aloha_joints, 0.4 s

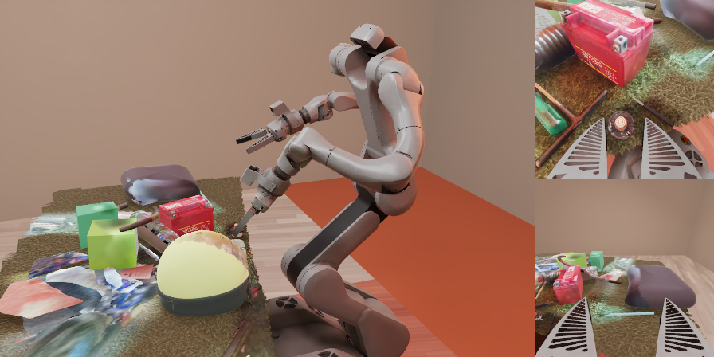R joints -144 4 9 -167 5 -24 7, 352 -260 202, 93 -1 -36, -1 -100 -1, 119. L joints 53 46 33 -127 -86 68 43, 476 57 27, 47 -33 -82, -57 -82 0, 61. Camera 982 1680 816, -33 -88 -34, -94 35 0
[0.926, 0.797, 0.568, -2.213, -1.501, 1.187, 0.743, 0.51, -2.520, 0.076, 0.153, -2.923, 0.090, -0.419, 0.117, 0.99]

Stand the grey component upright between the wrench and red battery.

[0.888, 0.830, 0.613, -2.206, -1.516, 1.142, 0.745, 0.28, -2.520, 0.076, 0.153, -2.923, 0.090, -0.419, 0.117, 0.99]
